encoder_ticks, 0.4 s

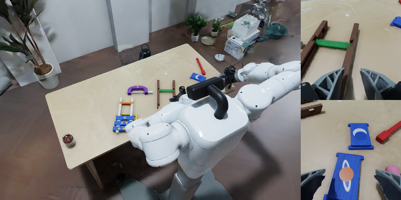R joints 4 -6 -47 -74 73 -8 34, 408 -470 58, 60 38 -71, 54 -84 0, 78. L joints 49 -86 -6 -92 -80 16 73, 412 -164 64, 72 -22 -66, -29 -96 0, 24. Camera -277 364 1099, 56 -27 -78, -43 -90 0
2093,1979,1509,1206,2877,1957,2435,78,2606,1072,1978,1004,1140,2235,2883,24

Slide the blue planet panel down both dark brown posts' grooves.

2079,1987,1507,1175,2891,1965,2378,79,2606,1072,1978,1004,1140,2235,2883,24
